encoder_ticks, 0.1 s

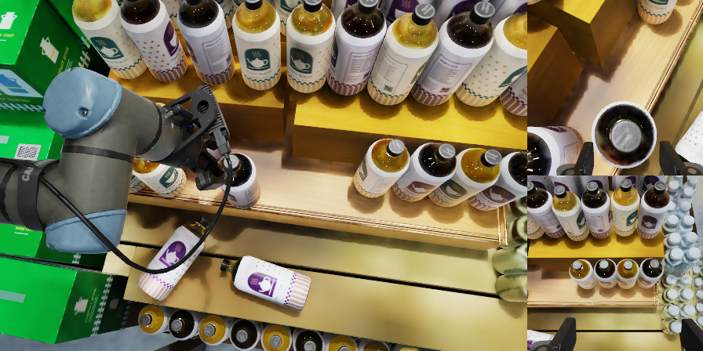R joints -74 -55 -110 -78 84 15, 380 -365 703, 48 1 -88, 0 -100 -2, 88. L joints -88 -100 -128 -32 72 60, 488 102 346, 19 -32 -93, -87 -50 0, 58. Camera 271 -47 953, 31 11 -95, 15 -99 -6
1209,1418,796,1162,3005,2216,88,1041,912,594,1689,2872,2727,58

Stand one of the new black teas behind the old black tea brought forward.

1209,1418,796,1162,3005,2216,88,1047,930,595,1667,2871,2733,57
